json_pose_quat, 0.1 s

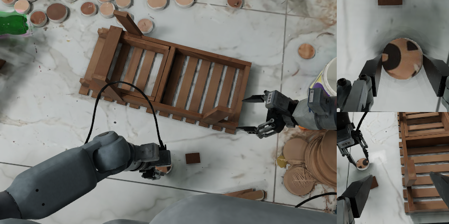R 398 -77 224, 4 77 -64, 100 -9 -5, 77. L 261 109 14, 11 -41 -91, -97 -26 0, 49. Camera 93 63 1179, 28 5 -96, 18 -98 0
{"right": {"position": [0.398, -0.077, 0.224], "rotation": [0.302, -0.674, -0.605, -0.298], "gripper": 0.077}, "left": {"position": [0.261, 0.109, 0.014], "rotation": [0.131, 0.775, -0.594, 0.172], "gripper": 0.049}}

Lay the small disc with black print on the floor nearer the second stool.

{"right": {"position": [0.398, -0.077, 0.225], "rotation": [0.301, -0.674, -0.605, -0.298], "gripper": 0.078}, "left": {"position": [0.261, 0.112, 0.023], "rotation": [0.131, 0.774, -0.595, 0.172], "gripper": 0.006}}
